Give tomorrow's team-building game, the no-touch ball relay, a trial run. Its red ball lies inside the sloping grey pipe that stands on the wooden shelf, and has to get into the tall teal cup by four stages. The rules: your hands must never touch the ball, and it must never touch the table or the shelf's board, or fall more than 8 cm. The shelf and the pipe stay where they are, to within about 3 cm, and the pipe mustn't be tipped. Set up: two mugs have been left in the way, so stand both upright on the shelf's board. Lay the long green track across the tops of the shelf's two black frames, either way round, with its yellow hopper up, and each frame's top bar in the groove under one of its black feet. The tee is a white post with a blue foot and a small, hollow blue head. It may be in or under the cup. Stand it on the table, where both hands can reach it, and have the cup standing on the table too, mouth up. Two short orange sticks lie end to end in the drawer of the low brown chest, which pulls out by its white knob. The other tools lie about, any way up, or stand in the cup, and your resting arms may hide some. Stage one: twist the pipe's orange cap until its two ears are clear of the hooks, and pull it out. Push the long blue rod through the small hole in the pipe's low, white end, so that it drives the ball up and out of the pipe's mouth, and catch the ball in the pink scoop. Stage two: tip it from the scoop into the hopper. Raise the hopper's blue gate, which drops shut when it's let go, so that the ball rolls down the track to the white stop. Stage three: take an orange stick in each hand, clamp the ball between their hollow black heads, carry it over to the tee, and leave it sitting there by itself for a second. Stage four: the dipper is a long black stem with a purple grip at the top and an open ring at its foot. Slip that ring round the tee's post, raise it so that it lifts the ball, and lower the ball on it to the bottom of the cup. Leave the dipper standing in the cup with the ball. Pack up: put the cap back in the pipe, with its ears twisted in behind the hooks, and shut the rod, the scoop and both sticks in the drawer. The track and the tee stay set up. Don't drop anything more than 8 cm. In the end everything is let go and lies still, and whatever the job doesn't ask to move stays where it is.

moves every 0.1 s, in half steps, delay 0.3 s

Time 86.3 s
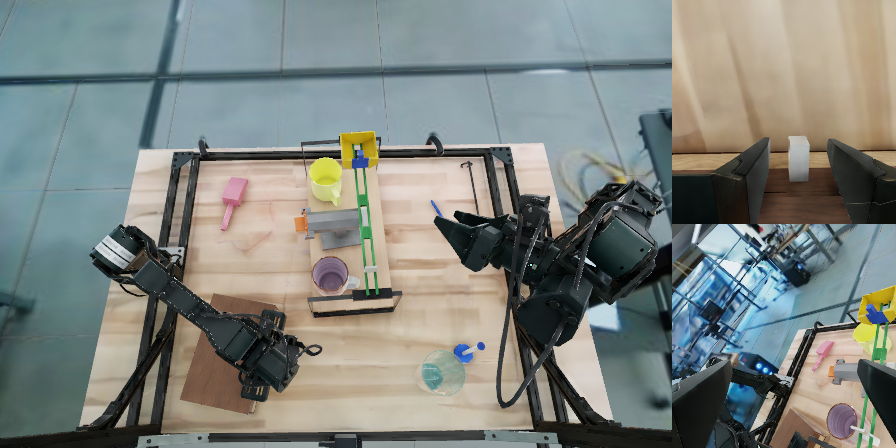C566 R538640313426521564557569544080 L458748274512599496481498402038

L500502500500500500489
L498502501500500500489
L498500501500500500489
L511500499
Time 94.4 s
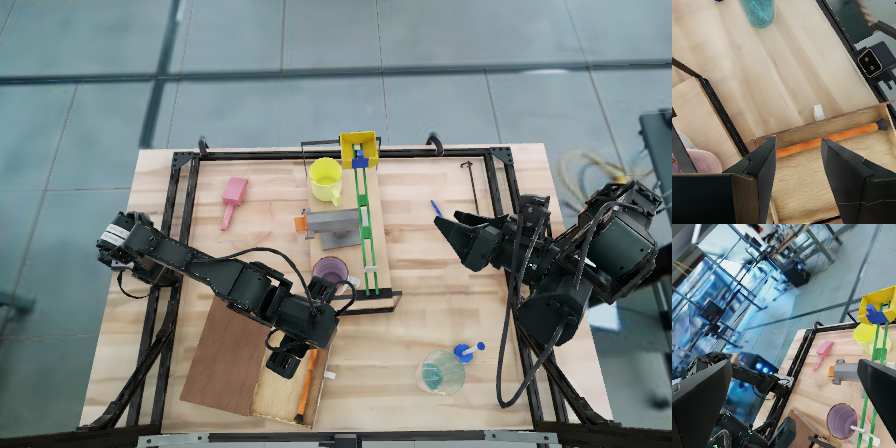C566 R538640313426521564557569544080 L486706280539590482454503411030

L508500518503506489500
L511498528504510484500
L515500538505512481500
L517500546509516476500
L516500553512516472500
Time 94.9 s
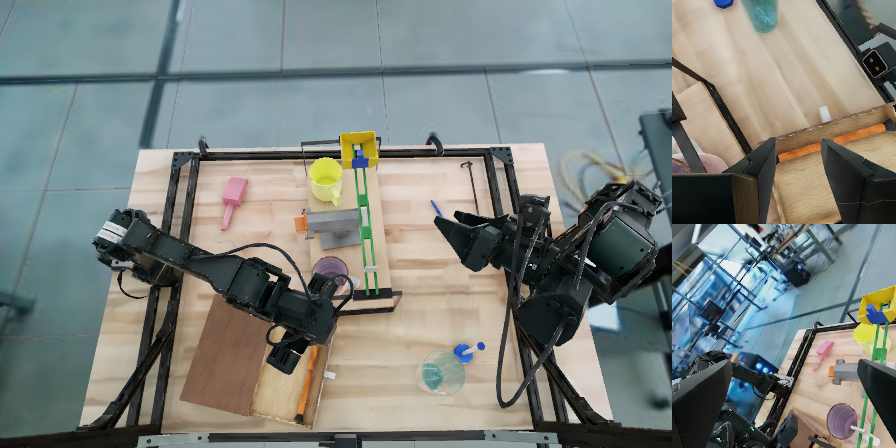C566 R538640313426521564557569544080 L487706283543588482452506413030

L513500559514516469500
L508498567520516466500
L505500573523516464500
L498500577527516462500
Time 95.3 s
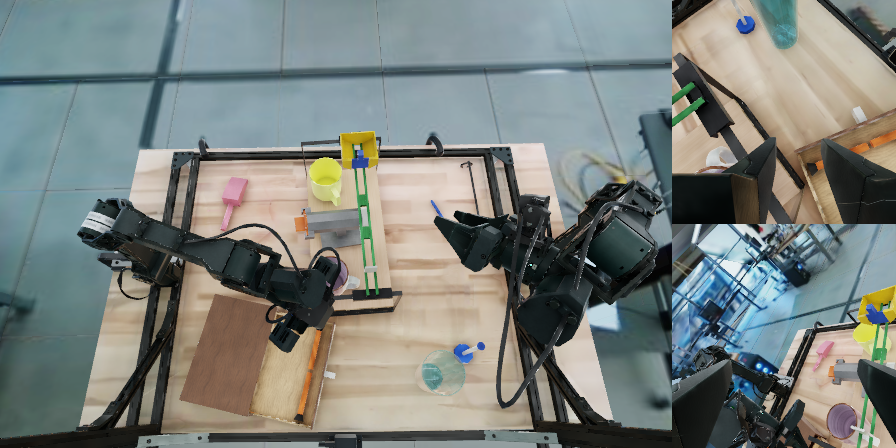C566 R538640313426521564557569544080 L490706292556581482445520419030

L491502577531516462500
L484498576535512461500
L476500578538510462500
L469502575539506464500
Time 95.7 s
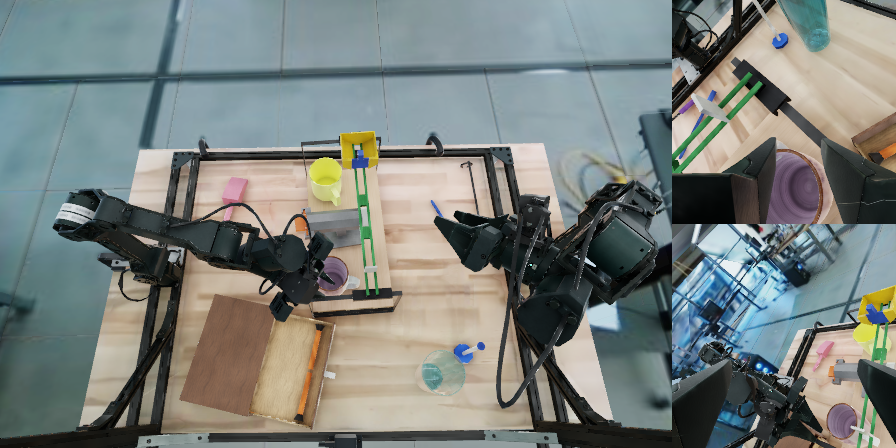C566 R538640313426521564557569544080 L490707309575565487445550433030

L463504572540504466500
L457506566542502469500
L455504562543500471500
L454504552542498473500
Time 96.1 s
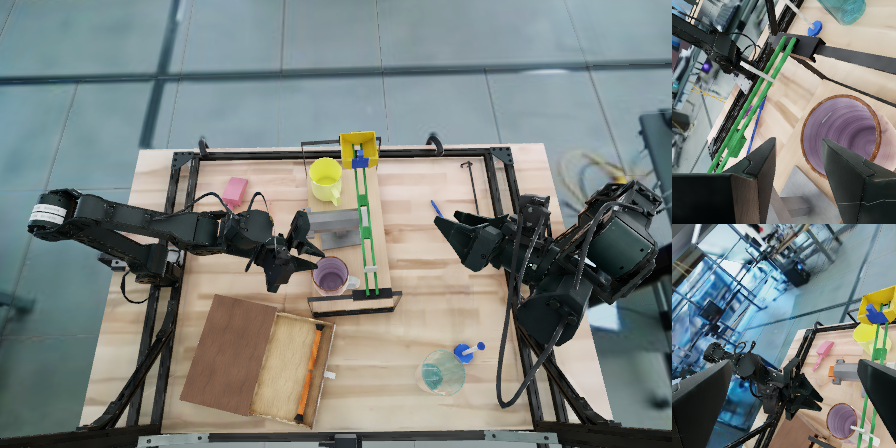C566 R538640313426521564557569544080 L485707322587548495456575450030

L452504546540496477500
L456506539535496480500
L461506532531496485500
L467504523524496489500
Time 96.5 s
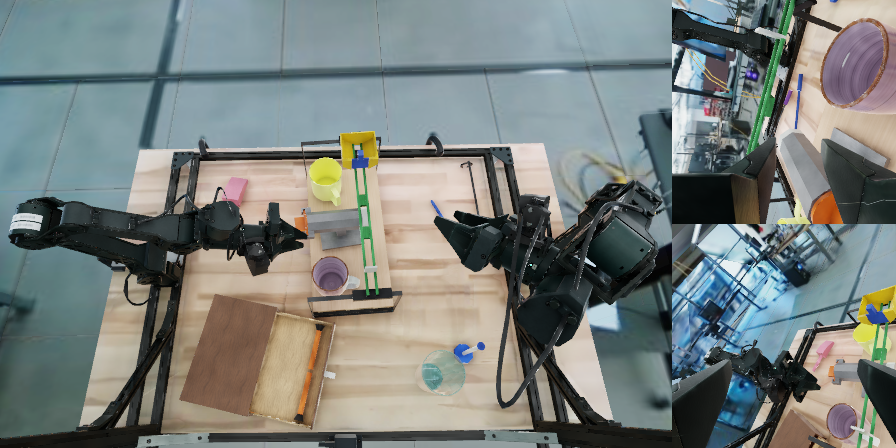C566 R538640313426521564557569544080 L476708333595530505473593475030

L475504517518496492500
L484502509510498494500
L492502502
L498500501
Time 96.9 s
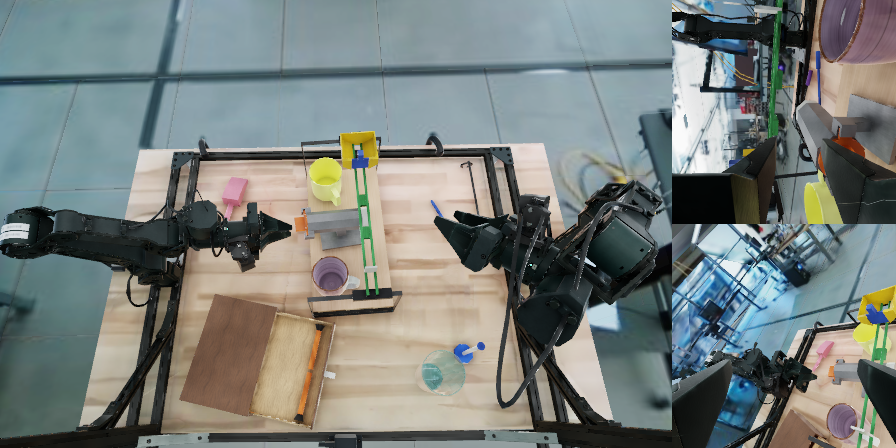C566 R538640313426521564557569544080 L468709339598518512483598494030

hold
hold
hold
L502508503
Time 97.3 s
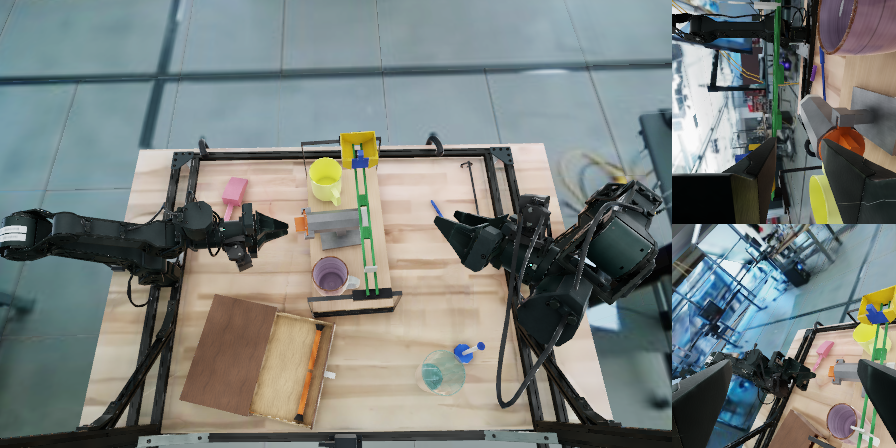C566 R538640313426521564557569544080 L467709340598515513485599497030

L502524512
L499542523
L495552531
L489554529
L486544524
L487528514
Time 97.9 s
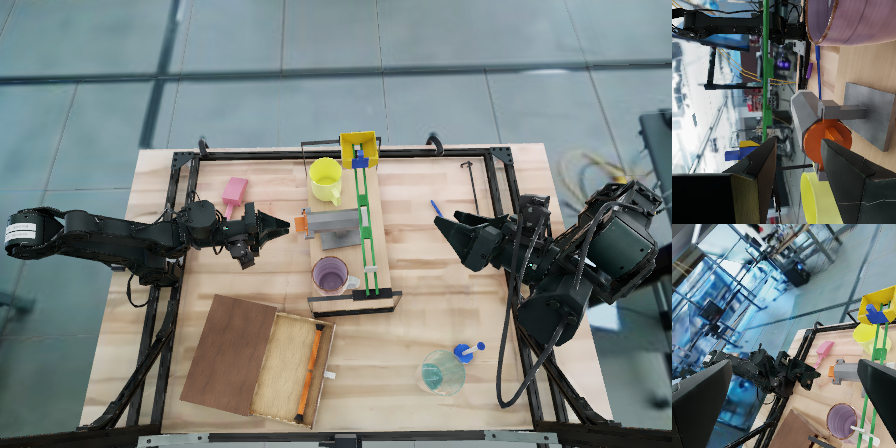C566 R538640313426521564557569544080 L467716344598515514485599496030

L494512506
hold
hold
hold
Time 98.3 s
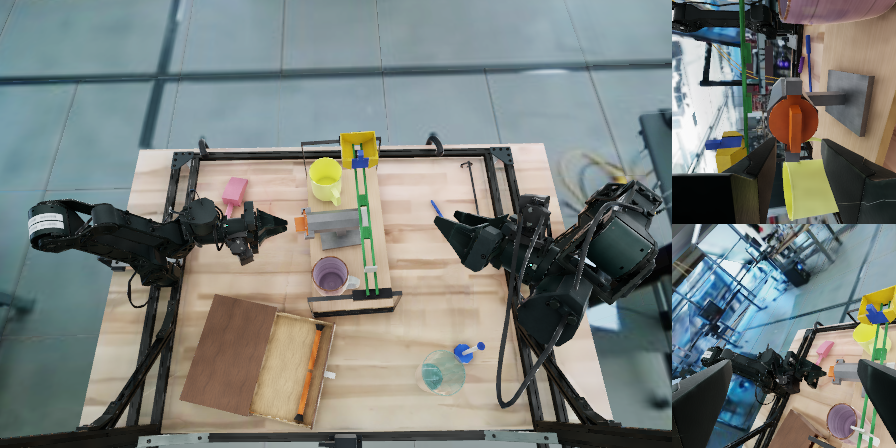C566 R538640313426521564557569544080 L465722347598515514485599496030

hold
L510500501
L522502501502498499500
L527500503
L528502505
L528502505
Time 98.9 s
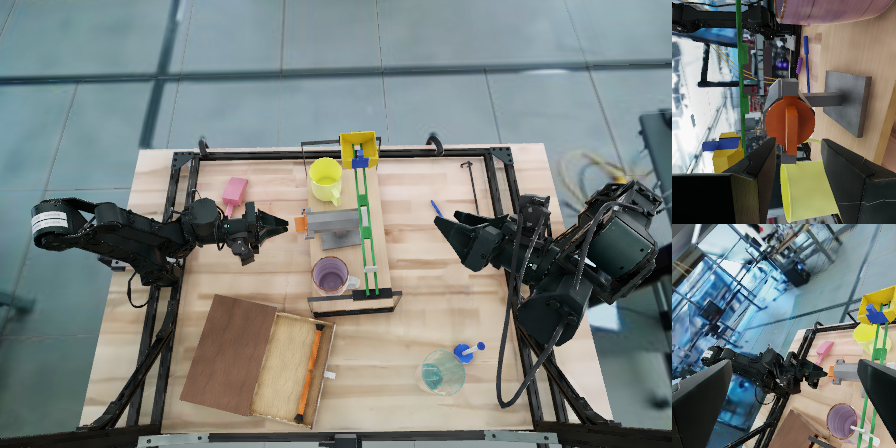C566 R538640313426521564557569544080 L466723347598516513485599496030

L528502505
L523502503
L518502503
L510500501499498498470
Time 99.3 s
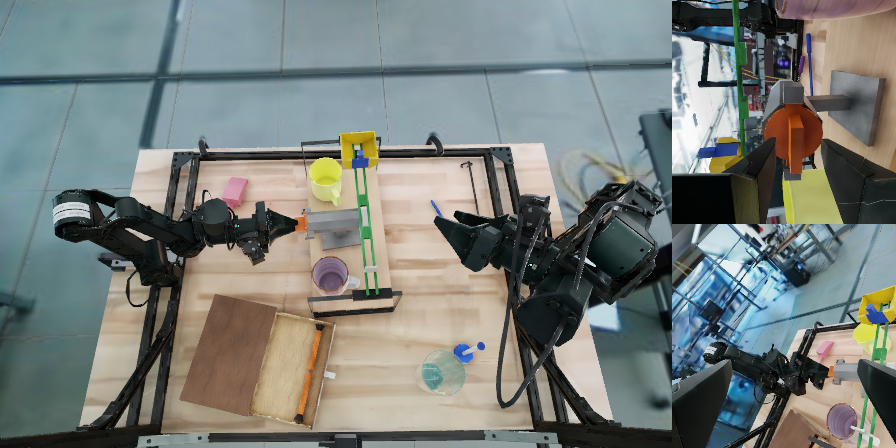C566 R538640313426521564557569544080 L471723348598515514485599497030

L504498502499498498470
L500500500500500500483
L500502500500500500493
L500500500500500500493
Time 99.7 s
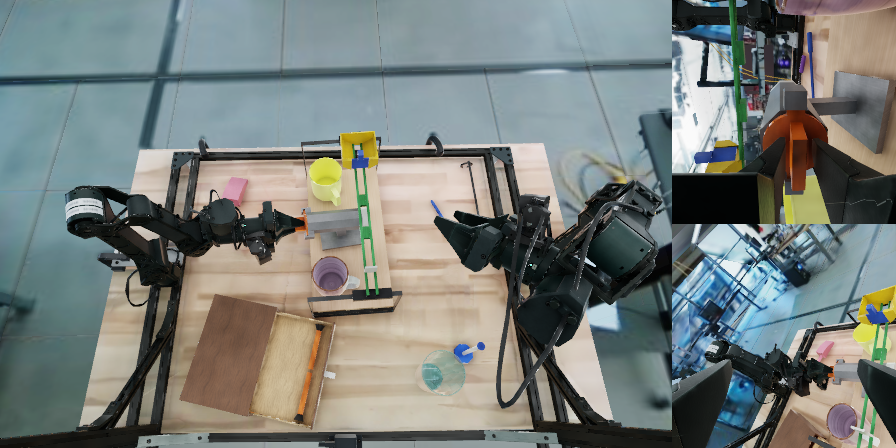C566 R538640313426521564557569544080 L474723348598514515486599497013

L500500500500500500493
L500500500460496495493
L500500500421492487493
L500500500402490485493
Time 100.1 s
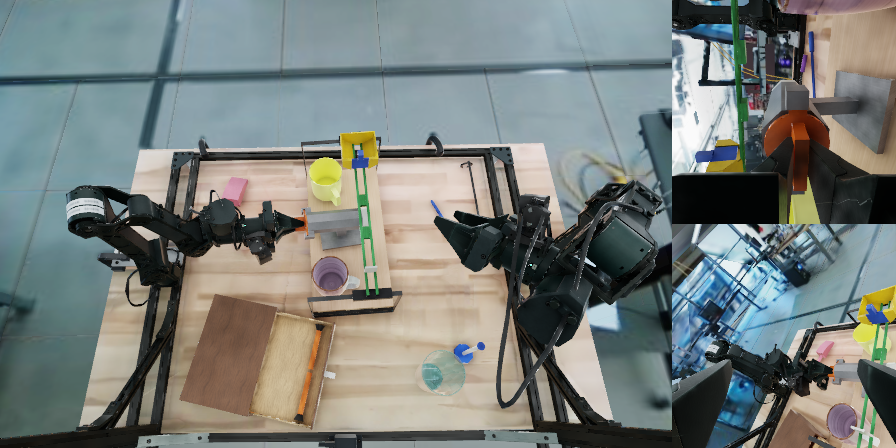C566 R538640313426521564557569544080 L475723348598514515486599497008

L498502501402490485493
L498500501402490485493
L500500500402490485493
L492500498440494493493
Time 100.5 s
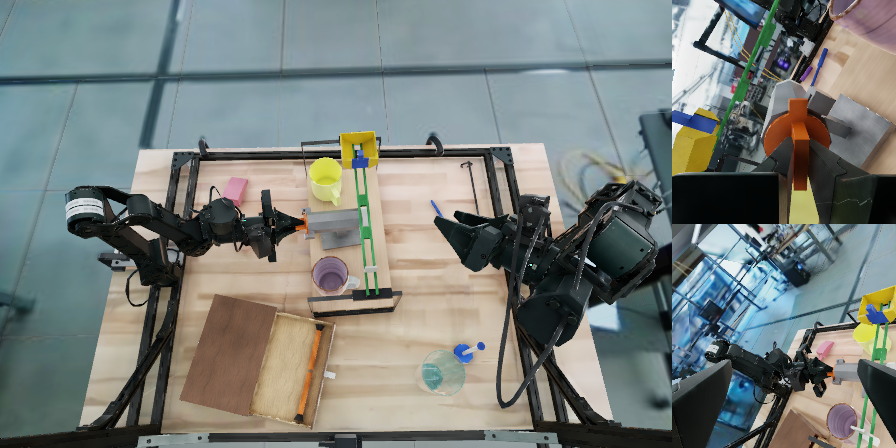C566 R538640313426521564557569544080 L475723348598514514495585448008

L483498498480498498493
L477500497
L477500497
L476494495
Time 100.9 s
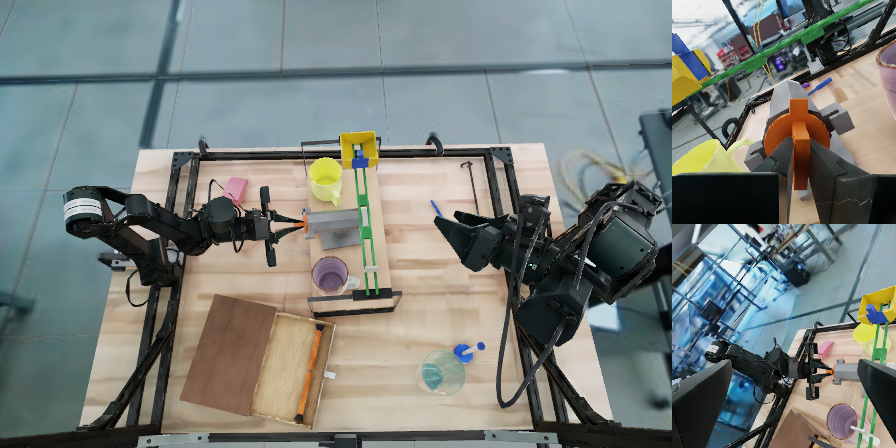C566 R538640313426521564557569544080 L473722348598514514505548412008

L475488496
L480488498
L473474497
L462458494
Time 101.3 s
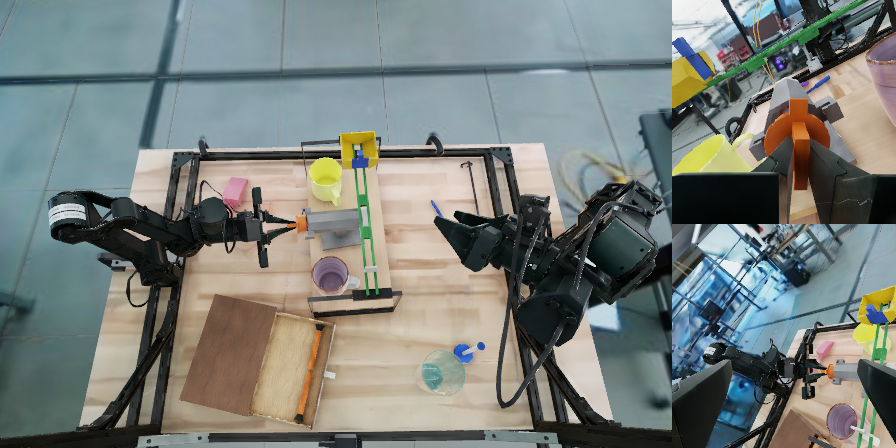C566 R538640313426521564557569544080 L469721348598514514506548412008

L455456489
L451462487
L465478490
L481492495
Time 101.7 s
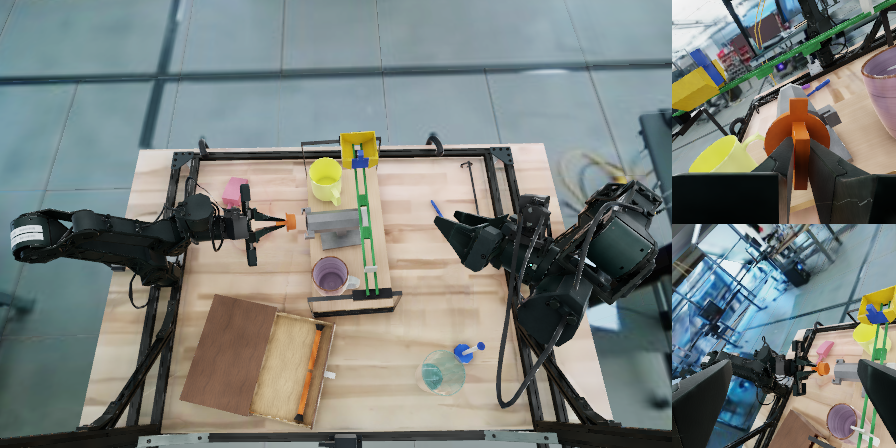C566 R538640313426521564557569544080 L463715347598514514506547412008

L491494496501500502493
L491496496
L489498497
L489496497
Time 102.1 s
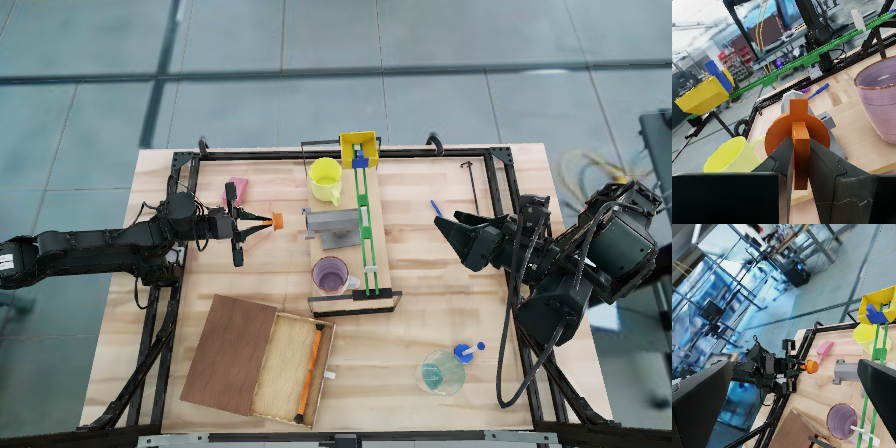C566 R538640313426521564557569544080 L457711345598514514506547412008

L492498498
L492498498
L491498496
L491498496
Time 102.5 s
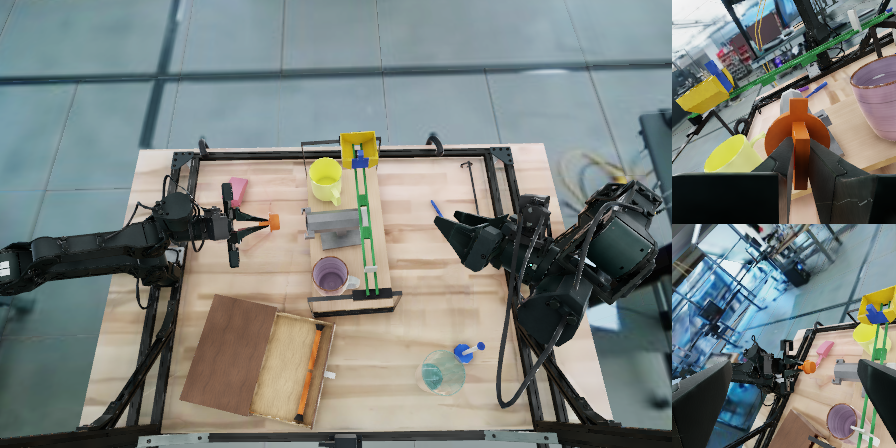C566 R538640313426521564557569544080 L455711344598515514505548412008

L489498497
L490498499
L496500500
hold
